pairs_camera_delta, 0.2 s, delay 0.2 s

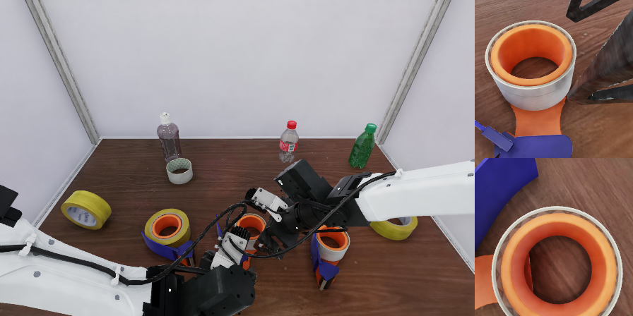R 71 180 596, -50 47 73, 49 -54 68, 92. L 2 232 534, 39 -4 92, 88 29 -36, 65. Camera 575, 0 -77 -63

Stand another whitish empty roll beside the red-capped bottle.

R: position x=-19 y=+1 z=+19 rotation rx=+3.0 ry=-3.6 rz=+1.9 grip=+1 | L: position x=-7 y=+3 z=+8 rotation rx=+0.8 ry=-0.3 rz=+1.1 grip=+1
